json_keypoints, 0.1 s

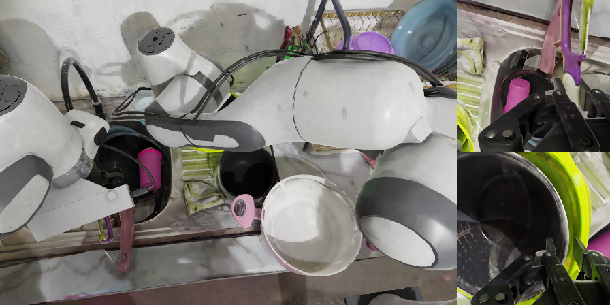R 556 69 96, 7 -10 -99, -70 70 -12, 27. L 329 257 217, 0 1 -100, -26 97 1, 19. Camera 117 53 809, 44 -11 -89, -13 -99 6
{"right": {"points": [547.4, 81.3, 215.5, 572.4, 52.6, 99.3, 539.6, 85.4, 93.6]}, "left": {"points": [328.9, 256.1, 337.4, 324.0, 275.6, 217.5, 334.1, 238.4, 217.2]}}

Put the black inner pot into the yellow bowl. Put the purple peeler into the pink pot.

{"right": {"points": [544.3, 81.0, 248.1, 568.3, 55.2, 131.1, 535.6, 87.6, 126.4]}, "left": {"points": [328.8, 256.2, 337.4, 326.4, 266.8, 217.4, 331.6, 247.4, 217.3]}}
